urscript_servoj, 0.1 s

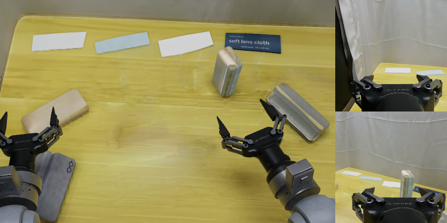R joints -105 72 32 128 12 -13 -1, 423 -223 174, 96 14 -25, 15 -99 2, 102. L joints 85 -78 -34 -116 -12 27 4, 540 222 161, 95 -13 -29, -14 -99 1, 102. Camera 96 21 1005, 39 -10 -91, -25 -97 0
servoj([-1.8407, 1.2640, 0.5599, 2.2342, 0.2132, -0.2346, -0.0204]) # right
rq_move(0) # right
servoj([1.4810, -1.3625, -0.5937, -2.0186, -0.2008, 0.4652, 0.0760]) # left
rq_move(0) # left

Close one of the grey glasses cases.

servoj([1.5118, -1.3490, -0.6139, -2.0490, -0.2156, 0.4919, 0.0916]) # left
